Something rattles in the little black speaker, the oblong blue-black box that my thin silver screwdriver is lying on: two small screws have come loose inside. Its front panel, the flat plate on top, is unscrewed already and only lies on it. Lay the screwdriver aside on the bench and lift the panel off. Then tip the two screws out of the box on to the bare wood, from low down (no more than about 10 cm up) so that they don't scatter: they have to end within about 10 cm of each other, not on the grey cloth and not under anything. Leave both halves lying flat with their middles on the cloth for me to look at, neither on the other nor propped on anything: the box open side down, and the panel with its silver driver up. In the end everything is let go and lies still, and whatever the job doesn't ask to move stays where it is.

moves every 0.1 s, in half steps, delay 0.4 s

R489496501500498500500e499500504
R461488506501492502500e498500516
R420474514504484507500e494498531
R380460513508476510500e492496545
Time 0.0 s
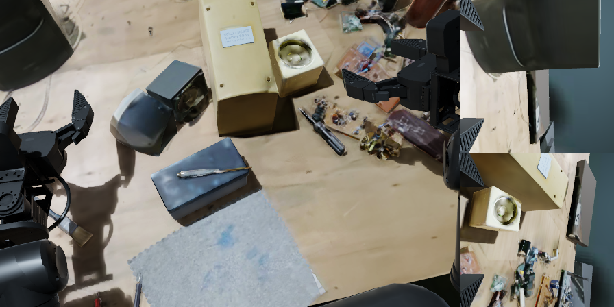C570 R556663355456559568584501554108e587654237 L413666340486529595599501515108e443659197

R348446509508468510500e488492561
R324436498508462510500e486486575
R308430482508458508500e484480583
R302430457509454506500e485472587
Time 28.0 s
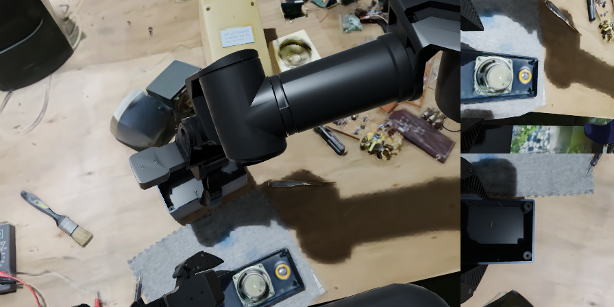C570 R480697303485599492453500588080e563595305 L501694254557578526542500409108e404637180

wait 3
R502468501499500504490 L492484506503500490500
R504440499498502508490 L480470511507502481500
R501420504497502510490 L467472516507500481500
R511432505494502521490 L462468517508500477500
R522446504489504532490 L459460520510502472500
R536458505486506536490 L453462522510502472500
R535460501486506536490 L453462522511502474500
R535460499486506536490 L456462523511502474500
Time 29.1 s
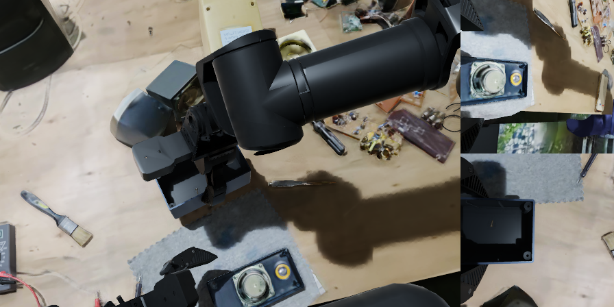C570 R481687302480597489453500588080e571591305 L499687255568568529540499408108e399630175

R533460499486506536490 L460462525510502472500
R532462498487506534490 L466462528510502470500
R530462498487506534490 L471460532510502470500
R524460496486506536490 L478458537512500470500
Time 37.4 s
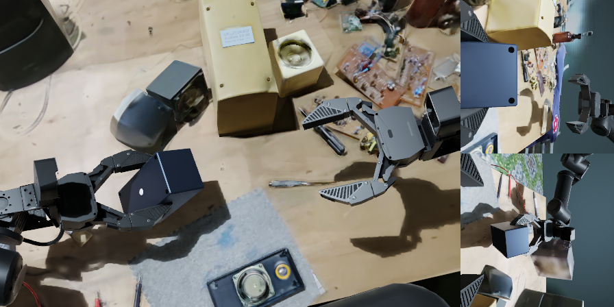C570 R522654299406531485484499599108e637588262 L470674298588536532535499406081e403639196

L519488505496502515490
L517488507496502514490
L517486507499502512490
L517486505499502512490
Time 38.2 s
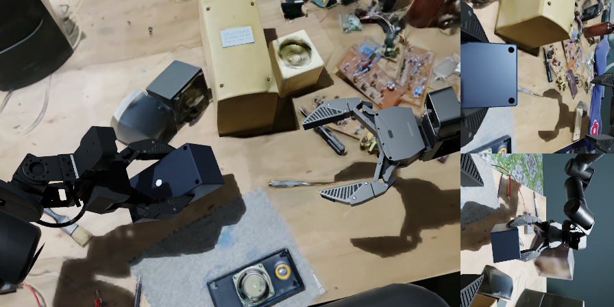C570 R522654299406531485484499599108e637588262 L478674301573563526534499406080e400635206

L504498499
hold
hold
hold
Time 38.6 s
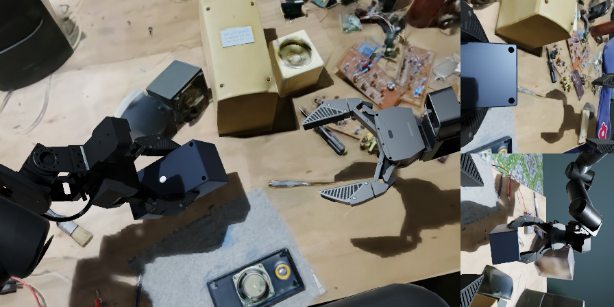C570 R522654299406531485484499599108e637588262 L480672302570567525535499406080e401634210

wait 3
L514514479494496513490
L528528458489494526490
L544526445488496530490
L543524447488494530490
L543524447488494528490
L541526447488496530490
L537530448489500524490
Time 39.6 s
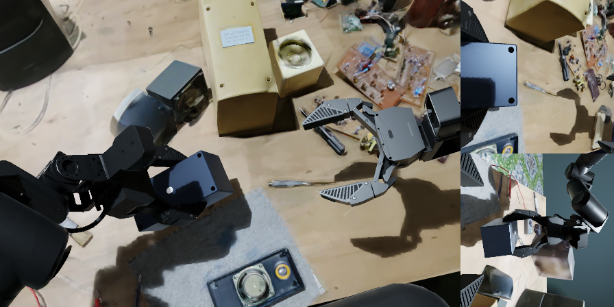C570 R522654299406531485484499599108e637588262 L483677296560577524539499408080e402635213

L525516469493498517490
L510518480494490523490e496426592
L509514482494490523490e505432588
L507524481493492519490e505446568
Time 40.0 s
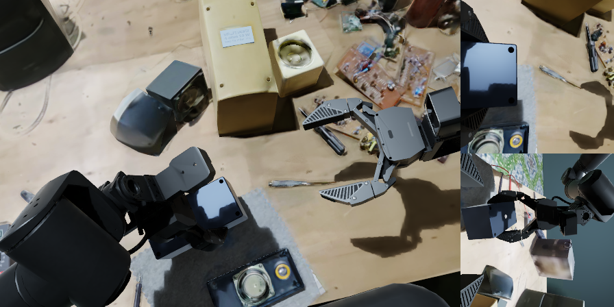C570 R522654299406531485484499599108e637588262 L491683286542589519543499410080e408636224

L501528490494494513490e500458546
L494532498497496510490e496474522
L495530497
L499524496
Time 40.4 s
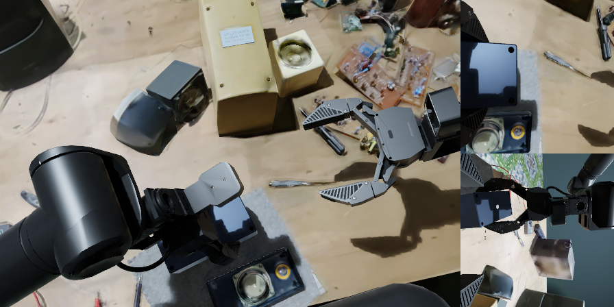C570 R522654299406531485484499599108e637588262 L495687281534593516544500410080e408629234

L499518496
L500518494498498501490e493476512
L499518496e491468516
L492518500
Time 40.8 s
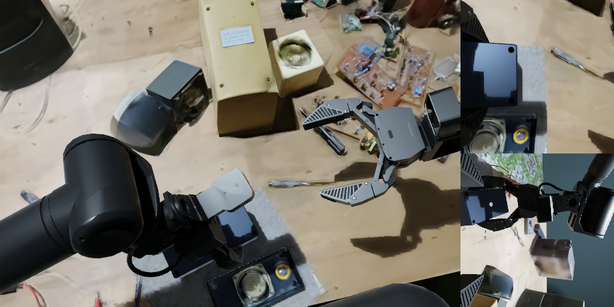C570 R522654299406531485484499599108e637588262 L495692280528595516546501411080e408624239

L496514501
L499508498e500488508
Le500488508
L496502501
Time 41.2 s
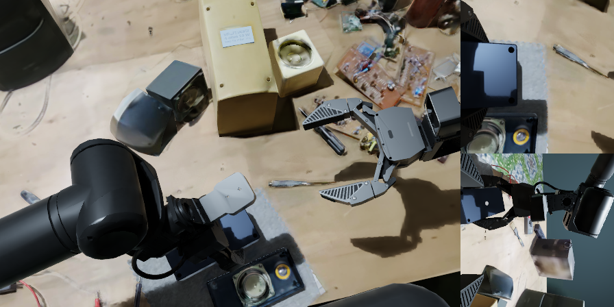C570 R522654299406531485484499599108e637588262 L496695280528595516546501411080e407621241

L496502501
L496502501
L496502501
L496502501
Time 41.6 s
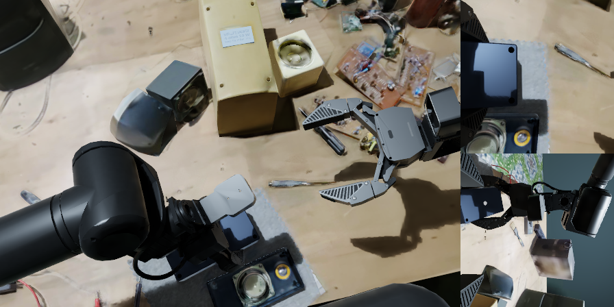C570 R522654299406531485484499599108e637588262 L496696279528595515546501411080e407619241

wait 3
L498500501498500501524
L498500501498500501524
L489456495505500491524
L483414487509500482514e435448456
L478392490514500479507e428438443
L478392488514502479500
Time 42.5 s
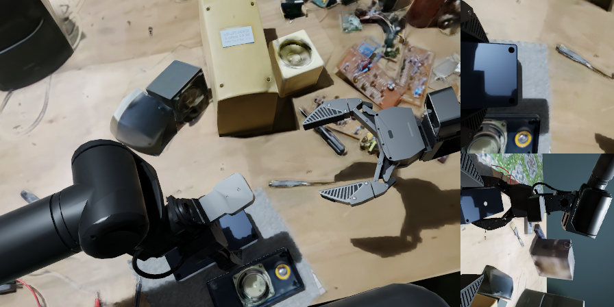C570 R522654299406531485484499599108e637588262 L495697280527595515547500412086e405618241

L488436493507502488500
L498478499
L503496497
L502498499
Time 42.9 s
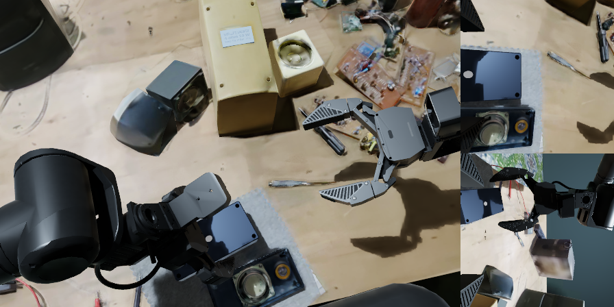C570 R522654299406531485484499599108e637588262 L491680277538590520547500412107e396611233

hold
hold
hold
hold
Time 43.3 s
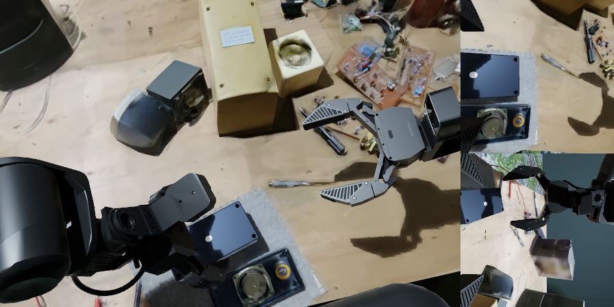C570 R522654299406531485484499599108e637588262 L490675277541588522546500411107e392607229

hold
hold
hold
hold
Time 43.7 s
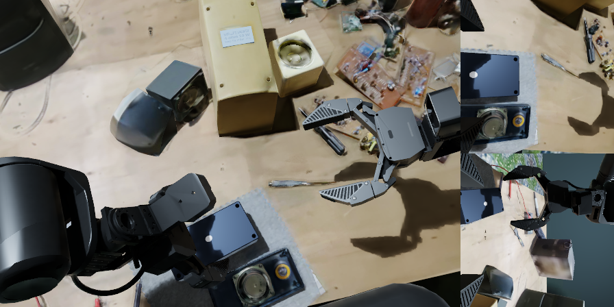C570 R522654299406531485484499599108e637588262 L490675277541588522546500411107e392607229

hold
hold
hold
hold
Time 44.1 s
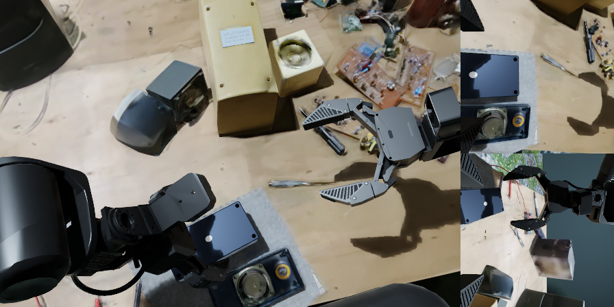C570 R522654299406531485484499599108e637588262 L490675277542588522546500411107e392607229

hold
hold
hold
hold
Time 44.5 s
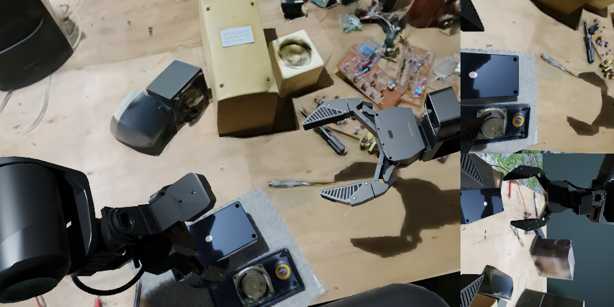C570 R522654299406531485484499599108e637588262 L490675277542588522546500411107e392607229

done
